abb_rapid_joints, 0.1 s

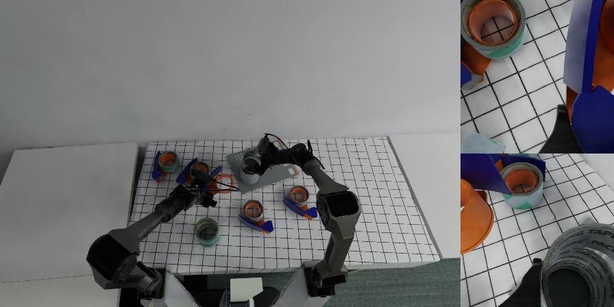R joints 8 113 -78 61 46 -95, 433 -78 154, 31 69 -65, 91 -41 -1, 82. L joints -37 85 -50 7 32 -12, 291 115 133, 41 -21 -89, -47 -88 -1, 42. Camera -95 20 1066, 52 -1 -85, -1 -100 0
T_ROB_R: MoveAbsJ [8.1,112.8,-77.9,60.9,46.5,-94.8], vmax, fine, tool0;
T_ROB_R: g_MoveTo 82.2;
T_ROB_L: MoveAbsJ [-36.5,85.4,-50.3,7.0,31.8,-12.0], vmax, fine, tool0;
T_ROB_L: g_MoveTo 42.1;

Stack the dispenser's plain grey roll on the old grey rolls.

T_ROB_R: MoveAbsJ [8.6,113.6,-78.5,60.4,46.4,-94.4], vmax, fine, tool0;
T_ROB_R: g_MoveTo 41.5;
T_ROB_L: g_MoveTo 0.0;
